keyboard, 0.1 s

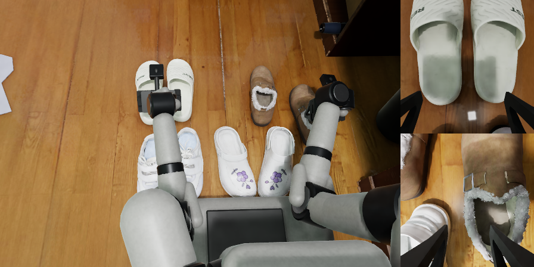R 387 868 427, -17 95 24, 99 17 2, 45. L -118 856 474, -3 84 54, 100 0 6, 88. Camera 988, 1 92 38, 100 -1 0

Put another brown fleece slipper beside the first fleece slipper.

R> f7 s1
